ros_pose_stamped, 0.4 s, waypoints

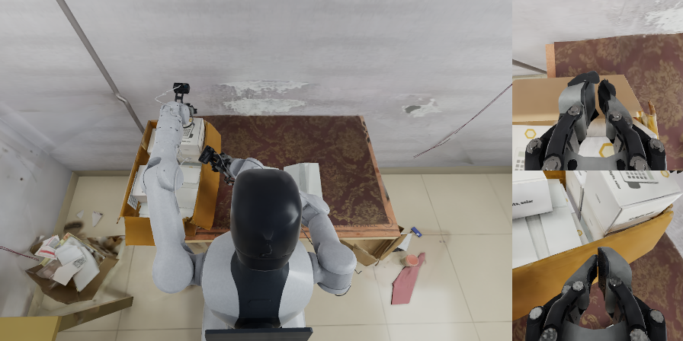R 470 191 288, 53 71 -46, 84 -47 25, 0. L 760 307 276, 72 -4 -69, -6 -100 0, 0. Camera -110 22 1267, 47 -3 -88, -2 -100 2
right_pose: {position: {x: 0.4699, y: 0.1908, z: 0.2876}, orientation: {x: -0.701, y: -0.488, z: -0.494, w: 0.162}}
right_gripper: {position: 0.0000}
left_pose: {position: {x: 0.7597, y: 0.3069, z: 0.2755}, orientation: {x: 0.919, y: -0.026, z: 0.394, w: 0.012}}
left_gripper: {position: 0.0000}

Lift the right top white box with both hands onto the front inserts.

right_pose: {position: {x: 0.4700, y: 0.1908, z: 0.2877}, orientation: {x: -0.701, y: -0.488, z: -0.495, w: 0.162}}
left_pose: {position: {x: 0.7294, y: 0.3118, z: 0.2727}, orientation: {x: 0.946, y: -0.026, z: 0.323, w: 0.009}}
